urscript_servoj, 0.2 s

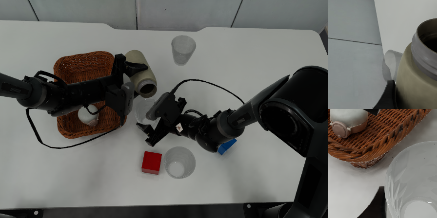R joints 41 118 -35 -8 -44 -5, 295 -11 63, 50 66 -56, 80 -60 0, 80. L joints -24 115 -45 44 -51 56, 362 13 152, 50 -81 -32, -38 12 -92, 66. Camera -18 3 701, 46 -8 -88, -3 -100 7
servoj([0.7089, 2.0563, -0.6137, -0.1366, -0.7754, -0.0880]) # right
rq_move(51) # right
servoj([-0.4275, 2.0053, -0.7792, 0.7741, -0.8879, 0.9815]) # left
rq_move(87) # left

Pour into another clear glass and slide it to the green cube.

rq_move(154) # right
servoj([-0.4279, 2.0009, -0.7788, 0.7844, -0.8808, 0.9596]) # left
rq_move(192) # left
